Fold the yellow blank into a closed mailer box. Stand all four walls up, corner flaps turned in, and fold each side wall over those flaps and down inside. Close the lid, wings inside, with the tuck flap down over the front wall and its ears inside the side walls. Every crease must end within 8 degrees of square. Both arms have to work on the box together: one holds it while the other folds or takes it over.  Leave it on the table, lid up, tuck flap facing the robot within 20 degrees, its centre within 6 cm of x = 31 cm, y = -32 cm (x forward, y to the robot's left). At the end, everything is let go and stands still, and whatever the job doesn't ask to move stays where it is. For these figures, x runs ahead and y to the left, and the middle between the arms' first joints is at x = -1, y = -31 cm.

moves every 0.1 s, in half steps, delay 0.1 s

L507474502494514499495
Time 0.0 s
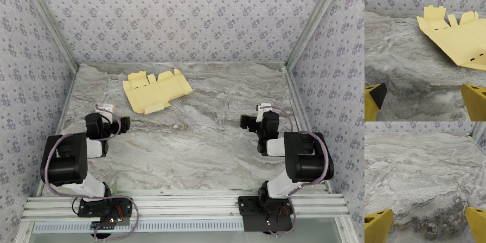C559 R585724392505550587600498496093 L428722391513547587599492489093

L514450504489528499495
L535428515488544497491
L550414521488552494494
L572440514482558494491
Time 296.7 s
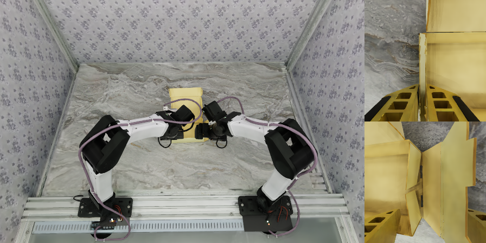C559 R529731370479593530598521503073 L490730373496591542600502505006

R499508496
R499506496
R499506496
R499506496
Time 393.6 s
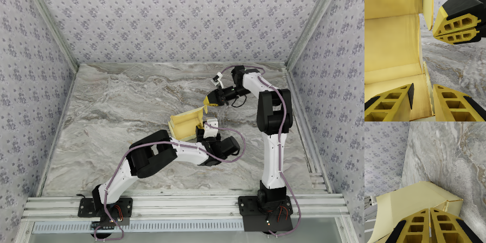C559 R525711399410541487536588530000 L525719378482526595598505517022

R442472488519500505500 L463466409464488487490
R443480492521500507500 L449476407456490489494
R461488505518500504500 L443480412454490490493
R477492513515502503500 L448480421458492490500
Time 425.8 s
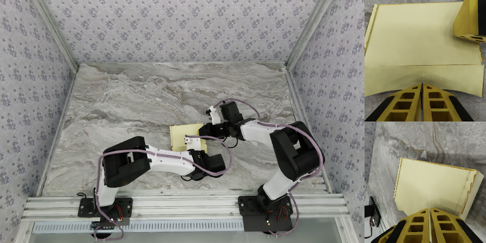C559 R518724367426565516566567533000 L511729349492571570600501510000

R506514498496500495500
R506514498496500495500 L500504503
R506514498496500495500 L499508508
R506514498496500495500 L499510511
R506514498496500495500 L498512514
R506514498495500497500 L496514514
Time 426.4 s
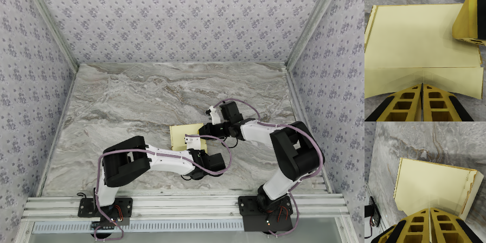C559 R518724367426565516566567533000 L511729350493571570600500510000

R506514498496500495500 L497516512
R506514498496500495500 L496518511
R506514498496500495500 L497518510
R505514496495500497500 L497518510
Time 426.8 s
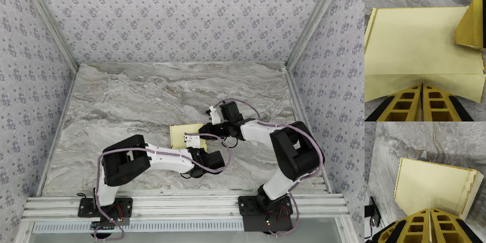C559 R518724367426565516566567533000 L510729352493571570600500510000

R506514498495500497500 L496518511
R506514495493500495500 L497516510
R506514495493500495500 L498516507
R528494490495500494500 L500502490
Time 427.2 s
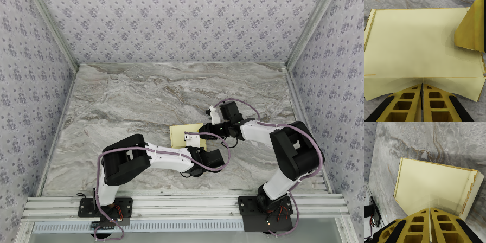C559 R518724367426565516566567533000 L510729353493571570600500510000

R551474487495502494500 L500488474
R569456478498504488530 L486478463498498501520
R583438473503508485530 L470466455500498500520
R573430470510506484521 L461460454500498500515
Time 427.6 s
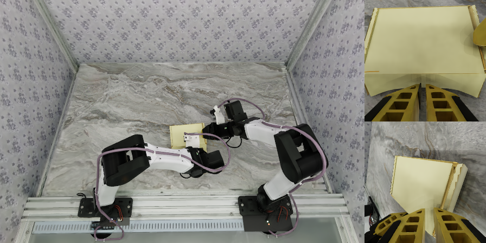C559 R524722366429568517569565530018 L510728351493571570600500510012

R572432468514506482531 L448464454500498503520
R572446468509506480531 L448474457501498507520
R568452469508506481517 L448482460501498507511
R557458475508504484500 L455486466501498507500
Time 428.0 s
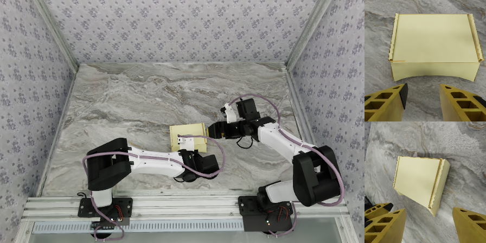C559 R534713363435572525575558531059 L505721345495571570600498509039

R535466483506502488500 L459486471501498507521
R521470491505500493500 L464486475501498507520
R510472497 L464488475502498509511
R507468502507498499500 L467490478502498509500
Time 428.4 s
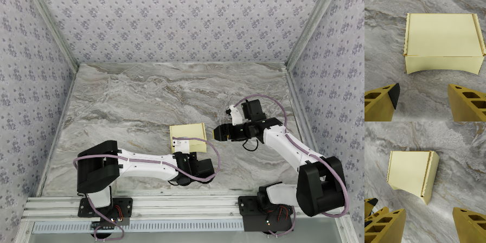C559 R539713360440576525580553529059 L500719341495572570600497510059

R505466503508498501500 L469492481502498509500
R504464505510500503500 L471494482503498508500
R504468505510500503500 L471494482503498508500
R502478503507500502500 L471492482503498508500
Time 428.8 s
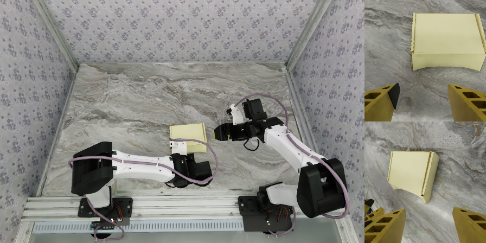C559 R540710360440576526580552531059 L498717339495572569599498510059

R501492502 L474492487503498508500
L478496492503498508500
L482500494503500508500
L483502495503500508500
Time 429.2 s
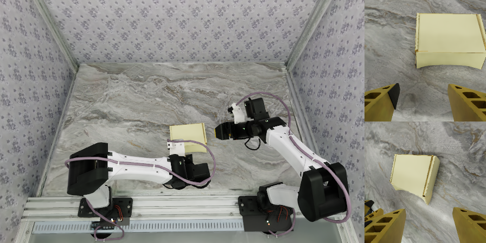C559 R540708361440575528580552532059 L496716338495572569599497510059

L485500494503500508500
L488498494503500508500
L489498496503500508500
L492498499504500505500
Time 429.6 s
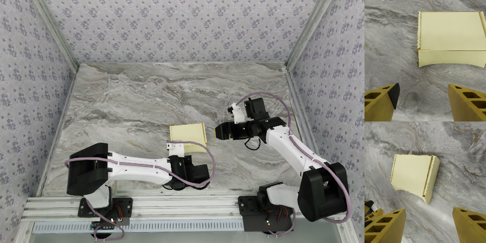C559 R540708361440575528580552532059 L495716337494572569599499510059

L494498502
L497498502
hold
hold
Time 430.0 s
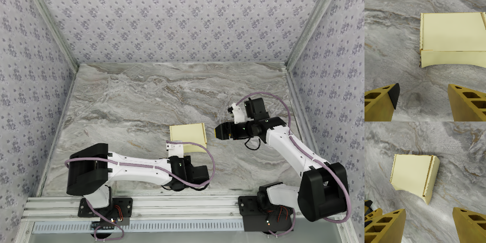C559 R540708361440575528580552532059 L494716337492571570599501510059

hold
hold
R493508485508506494492 L499500521490504490491
R486516470516512488492 L498498542479508481491
R483524460522518480487 L502496560468512469485
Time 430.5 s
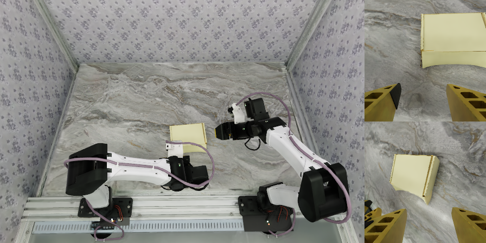C559 R539709358441575530581550532052 L492716339493572569599500510051

R483528465528524478491 L518496568462518461490
R486530483530532476486 L536504561460526460485
R489532493533536477491 L546510555459532458490
R487528503535540477487 L554512555460534455485
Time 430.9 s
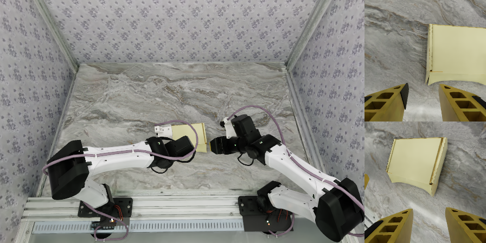C559 R534714349449578537585539535038 L488715350501582558599490512034

R486524508539542479491 L558508554461536451490
R484520515542544479486 L565504556462536449485
R485524520542546479491 L573502560463536447490
R486526524542546479486 L582504565465536446488
